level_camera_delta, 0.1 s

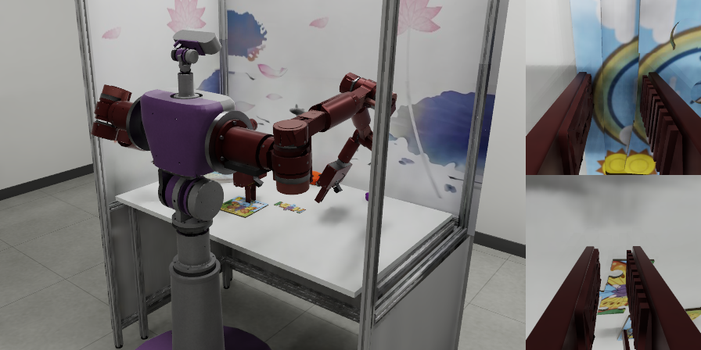R 213 789 1907, -44 89 10, -48 -14 -87, 12. L -48 828 2000, 0 100 0, -59 0 -81, 24. Camera 845, 0 34 94, 100 0 0

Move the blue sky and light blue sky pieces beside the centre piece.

R504500501500500500499 L498490495500500500503
